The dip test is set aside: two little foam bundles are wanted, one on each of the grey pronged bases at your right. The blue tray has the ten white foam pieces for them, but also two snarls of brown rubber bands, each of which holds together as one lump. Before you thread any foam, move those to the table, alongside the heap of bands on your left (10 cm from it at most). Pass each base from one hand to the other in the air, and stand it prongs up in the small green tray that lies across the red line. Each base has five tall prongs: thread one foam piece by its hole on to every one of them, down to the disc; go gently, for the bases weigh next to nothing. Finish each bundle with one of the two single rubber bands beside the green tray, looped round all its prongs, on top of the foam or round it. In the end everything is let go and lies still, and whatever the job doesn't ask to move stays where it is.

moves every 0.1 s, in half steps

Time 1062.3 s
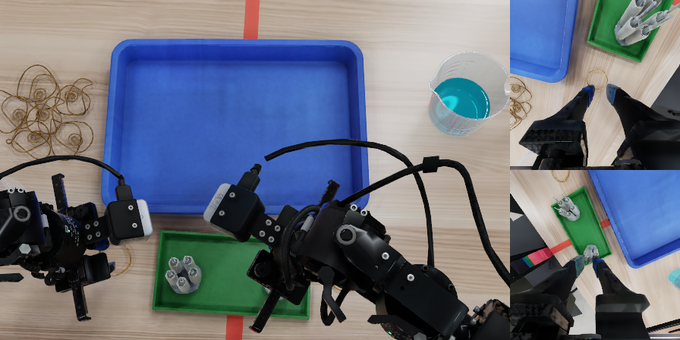C571 R504699290473595514547500588012e561649249 L457719295526596506526500403020e414646253

R500510498
R500510498
R500512498
R498516496
R498516494
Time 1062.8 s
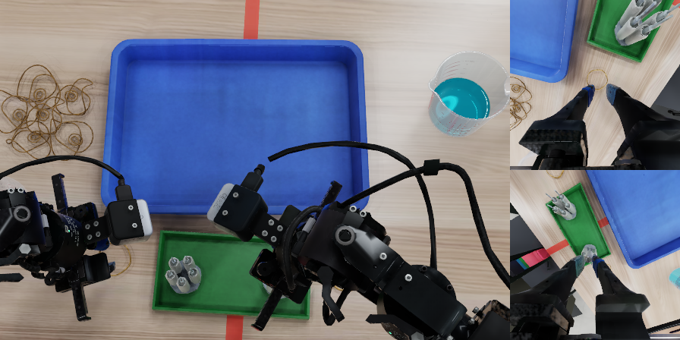C571 R505702291474595515548499588012e561649249 L457719295526596506526500403020e414646253

R496516494e502498502
R496516494
R500516500
R502514502
R502510500
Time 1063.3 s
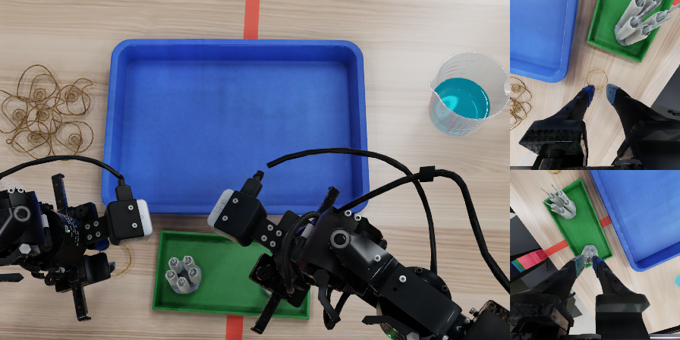C571 R505705291473595515548500588012e561649249 L457719295526596506526500403020e414646253

R500504498
hold
hold
hold
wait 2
R498502498500500500514 L500500500500500500540
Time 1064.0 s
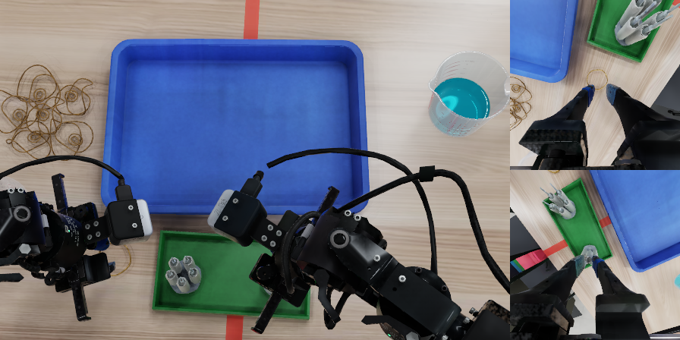C571 R505705291473595515548500588015e561649249 L457719295526596506526500403027e414646253

R498500500500500500509 L500500500500500500540
L500500500500500500526
L500500500500500500507
hold
hold
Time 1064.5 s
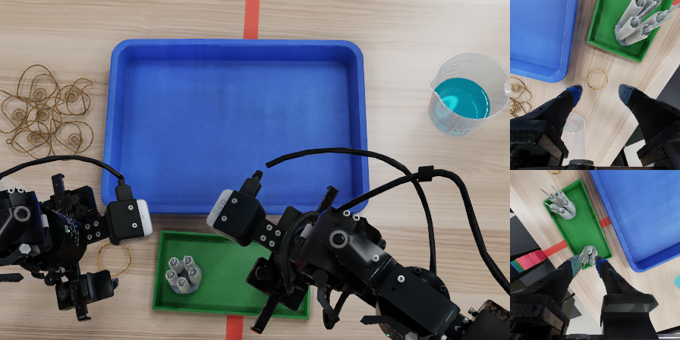C571 R505705291473595515548499588022e561650249 L457719295526596506526500403060e414646253

hold
R500484500 L504514502
R500470500 L510528505
R526464502502496500500 L510530503
R561466510502494498500 L510524501
R563476510502494496500 L500516502e501494518
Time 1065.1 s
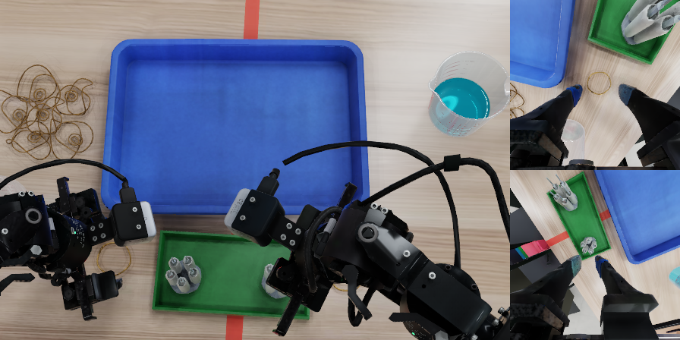C571 R511700290474596512544501590022e566646248 L458725296526596507526499404060e417648254

R555502511502494498500 L504510502e497490518
R557524507502492500500 L502506502
R570538506500496496500 L496508502
R558546502498496496500 L500506500
R540548504500496496500
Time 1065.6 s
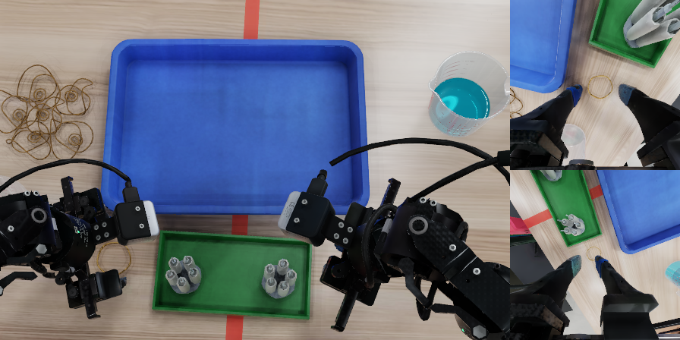C571 R524707292473596512539499592022e570641245 L458726296527596507526499404060e417647257

R530542500500496496500
R522536497 L498504498e495490512
R516528499498498500500 L498504498e495488514
R510516497 L498504496
R504514500
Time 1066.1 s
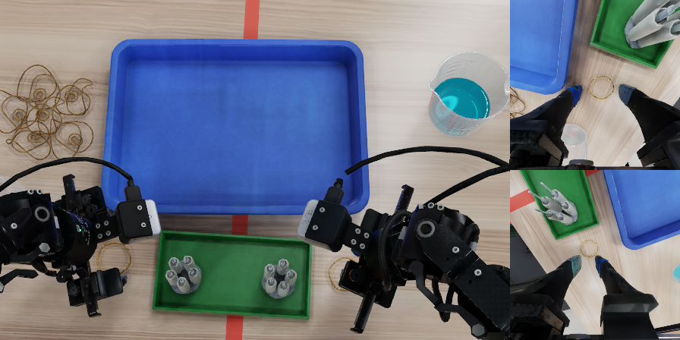C571 R528714292475596511537499593022e570642245 L459726297526596507526500403060e417646258

R500516500e501496512
R500518498e501494514
R502512504
R504512508
R500512506
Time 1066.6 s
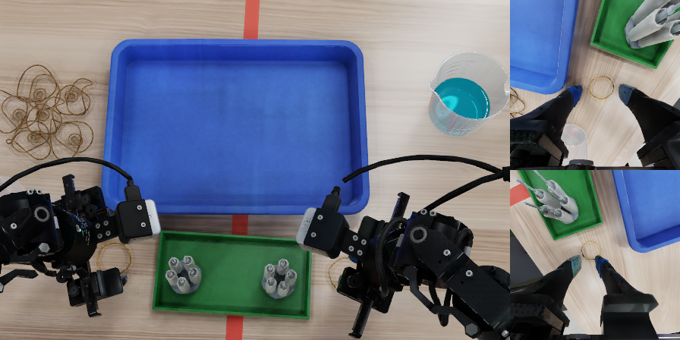C571 R528718291474596509536501593022e569642247 L459726297527596507526500403060e417646258

R500508504
R500502504
hold
hold
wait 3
R500500502502500500538 L500502498500500500477
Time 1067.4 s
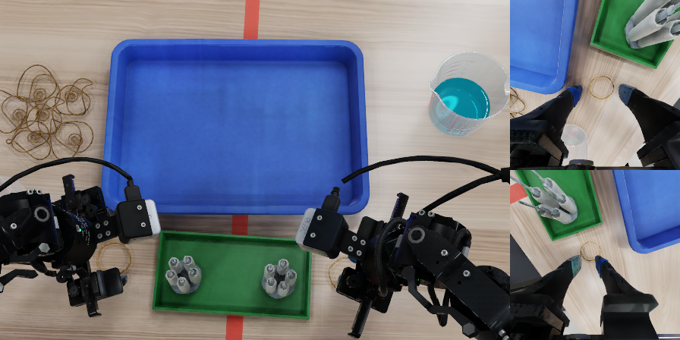C571 R528719291474596510536500593029e569643247 L459726297527596508526501404055e417646258

R500500502500500500538 L500502498500500500477
R500500500500500500524 L502500494498502500488
R500500500500500500505 L502500494
L502500494
L502500496
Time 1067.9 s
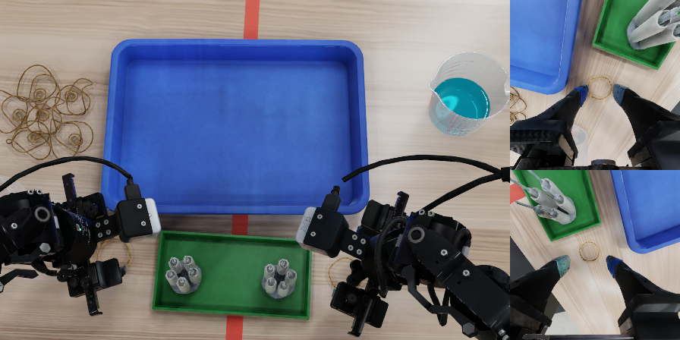C571 R528719291474596510536500593059e569643247 L459726298527596508526501404041e416645258

L502500496500502500506
R498512498 L502470496
R498524498 L500442496
R498528498 L503432510
R500524498 L517430509506498498500
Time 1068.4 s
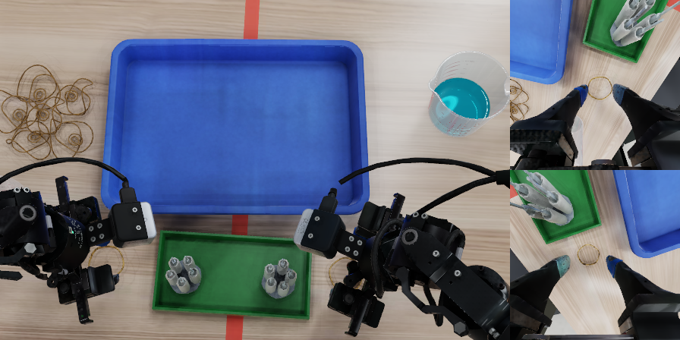C571 R528723292474596511536499593059e567644248 L458718293525597504525497403041e413642257

R500520496 L528426504506498498500
R500520496 L536424504508500496500
R500516496 L546438503508500498500
R500512498 L558450500506500498500
R500508498e498498508 L564456498506500496500
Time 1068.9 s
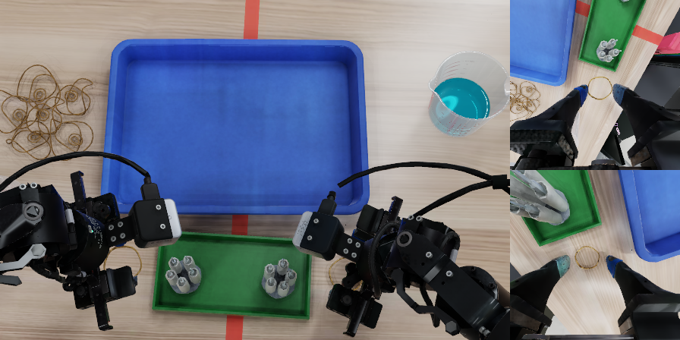C571 R528726292474596510536500593059e566645249 L467704290524597504525498403041e412641258

R500506498e500496508 L550466503506500496500
L542482503
R504502502 L540494506
R504502502 L542496503
R504502500 L530498506
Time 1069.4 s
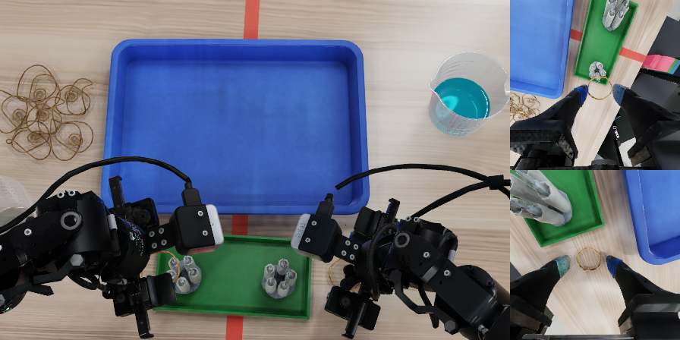C571 R527726292474596510536500593059e566645250 L477702288526596505525498403040e417645260

R504502500 L524498507
R504502500 L519498509
L517498509
L513496509
L507502512
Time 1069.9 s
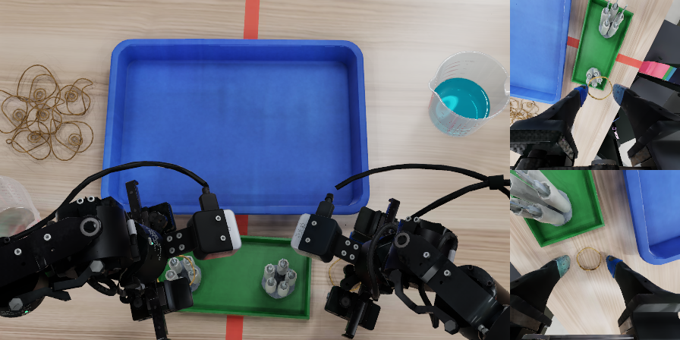C571 R527726292474596510536500593059e566645250 L481703288526596505525498403040e419647261

L503508512
L501508512
L505502510
L505498510
L505498510
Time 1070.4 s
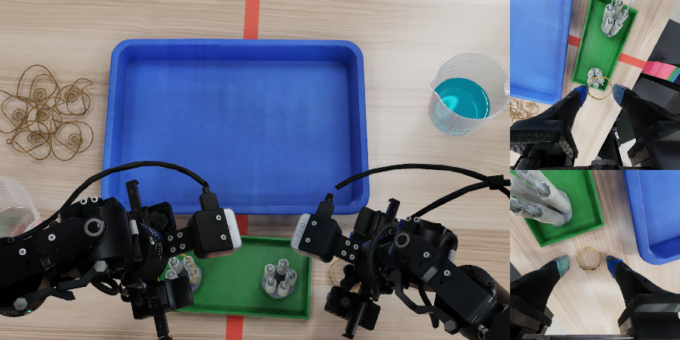C571 R527726292474596510536500593059e566645250 L481704288525597506525499403040e420647261

L503496510
L503496510
L502496508
L502498506
hold
hold
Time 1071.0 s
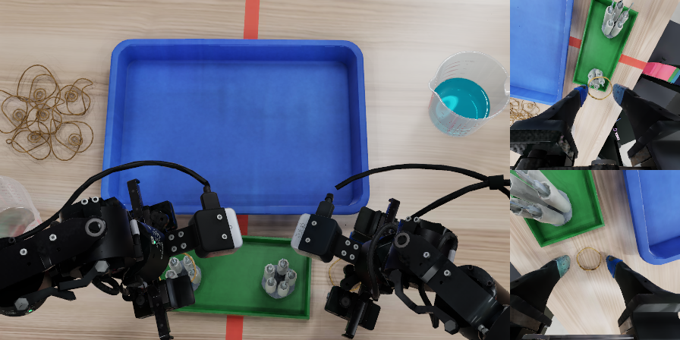C571 R527726292474596510536500593059e566645250 L481704289526596506525500403040e420647261

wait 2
L502502504
L504504508
L504508506
L502510502
L500512498
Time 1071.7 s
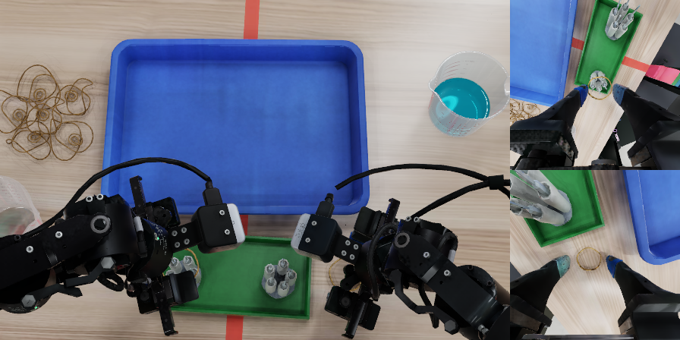C571 R527726292474596510536500593059e566645250 L482706290526596508526500404040e421648261

L500514496
L500510496
L500512494
L500514496
L500514494
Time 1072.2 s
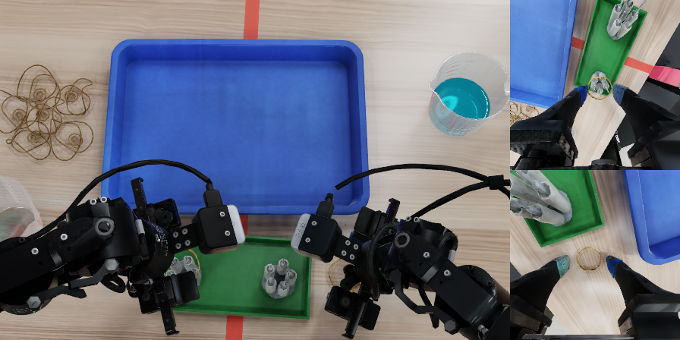C571 R527726292474596510536500593059e566645250 L482708291526596508527501404040e421648261

L500514494
L500516496
L500514494
L500512496
L500512496
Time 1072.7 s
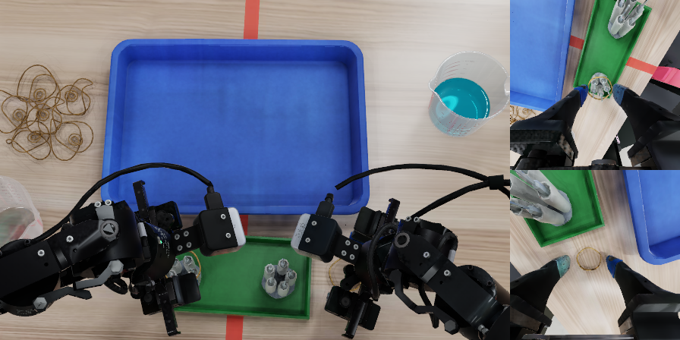C571 R527726292474596510536500593059e566645250 L482711291526596508527501404040e422649261

L498514498
L498514500
L498508498
L498504496
L498502496
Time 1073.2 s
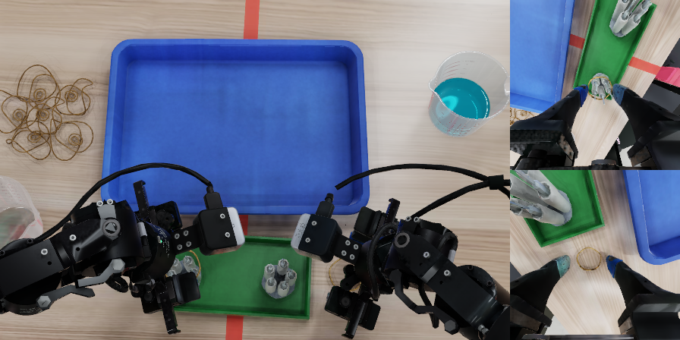C571 R527726292474596510536500593059e566645250 L482713291526596508527501404040e423649261

L498502496
L498502496
L498502496
L498502496
hold
hold
L498500494
L498500492
L500500492
L498500496
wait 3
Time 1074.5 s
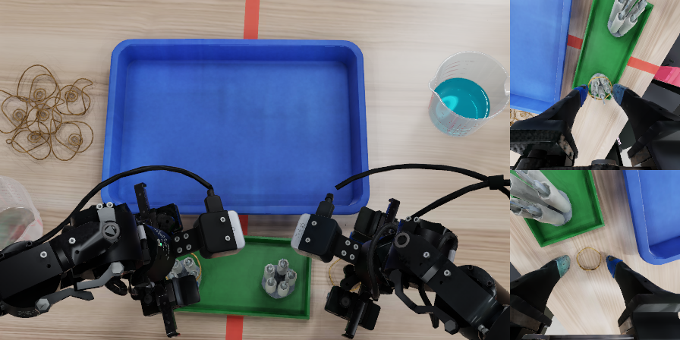C571 R527726292474596510536500593059e566645250 L482713291527596508526501403040e422649261

R502502500500500498478 L500500498500500500514
R502502500500500498478 L500500498500500500514
R502500500500500498488 L500500500500500500508
L500498504
L500498504
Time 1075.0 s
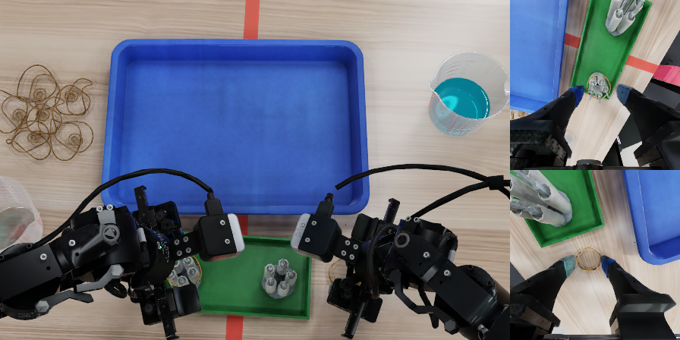C571 R527726292473596510536500593041e566645249 L482713290527596507525500403053e422649260

L500498504
R502462500500500500506 L500464502
R502422500 L500432502
R478398503 L489414511506496492500
R454396503 L473414512507494488500
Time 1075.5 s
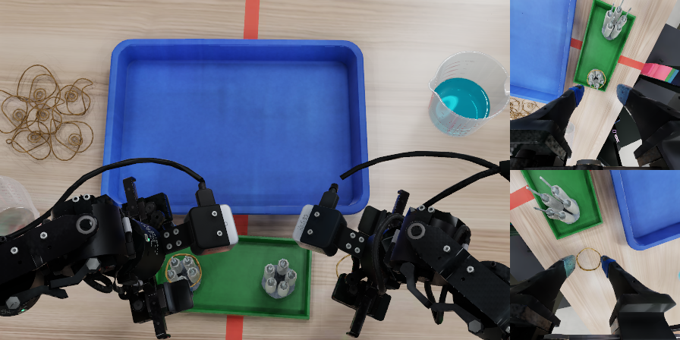C571 R526713290476597509537501593041e570640248 L480701289529596507527499404053e417645260

R438418496504496506500 L450440509505494490500
R436438494504496504500 L451458511505496490500
R441452494 L448472509504496494500
R454466499500498506500 L470484502
R464486498 L472490502502498496500
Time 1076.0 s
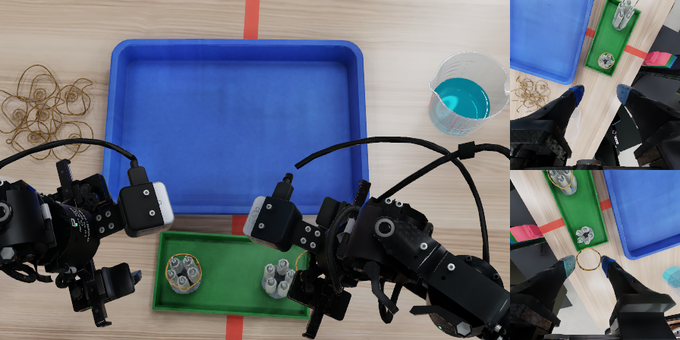C571 R515701289476597509537500593041e569641251 L468692291534593511530500405053e407635255

R466500498 L472490502502498494500
R460502496 L464492502500496496500
R468502494 L474492502
R476502495 L478496501500498498500
R480502495 L484496503
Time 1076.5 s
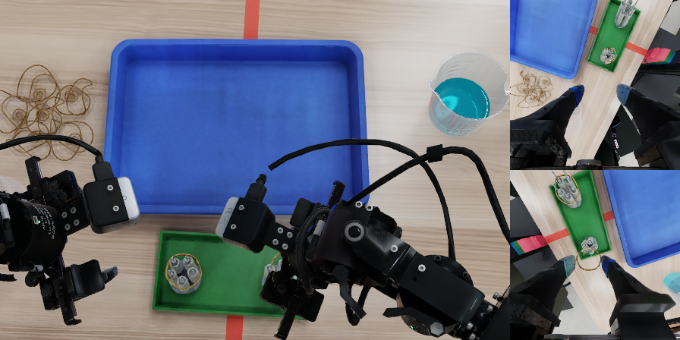C571 R508701289475596510537499593041e565644253 L462690292537592512532500405053e403629251

R482504495 L484498501500498498500
R486502497 L488498501
R492506496 L492500500
R496512496
R496514496
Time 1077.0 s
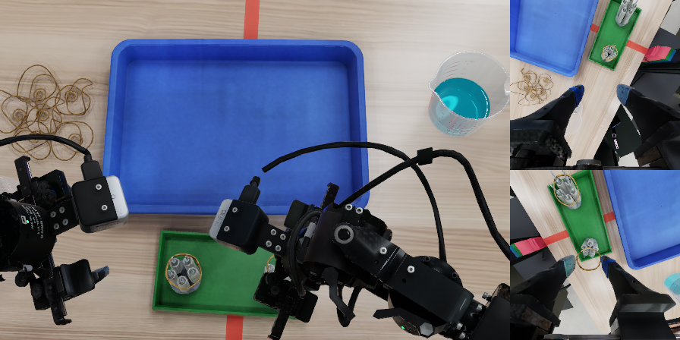C571 R507703289476597511537499593041e564645253 L460690292538592513532500405053e402627251

R494506496
R494500496
R492500496
R492500496
R492498496
R494498496
R494498496
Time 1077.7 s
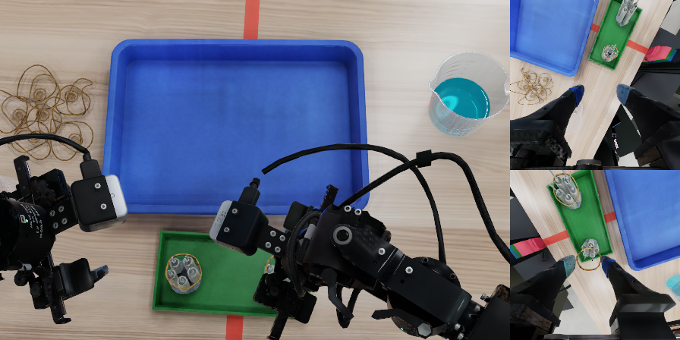C571 R507704289476596510537499593041e564645253 L460690292538592513533500405053e402627250

R496500498
hold
hold
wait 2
R496500500
R492502502
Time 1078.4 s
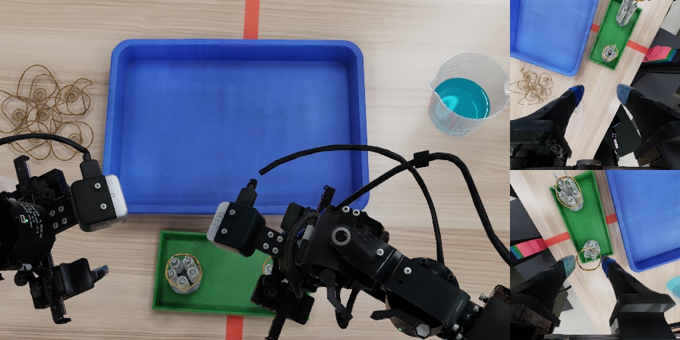C571 R506704288475596510536500593041e564646253 L460690292538592513533500405053e402627250

R494508502
R500512502
R502514500
R502516498
R502512500
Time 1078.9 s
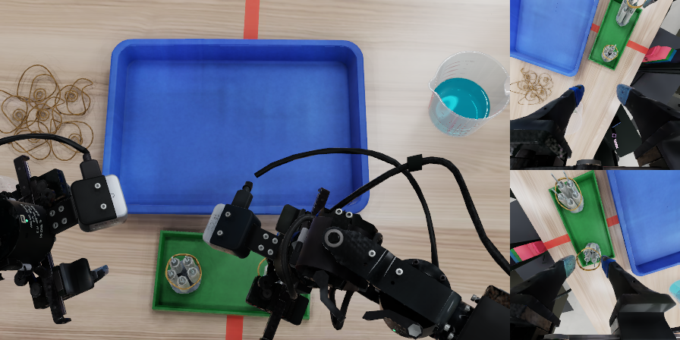C571 R505707288474596510537500593041e562647253 L460690292538592513533500405053e402627250

R504512500
R502514500
R502512498
R502512500
R502516502
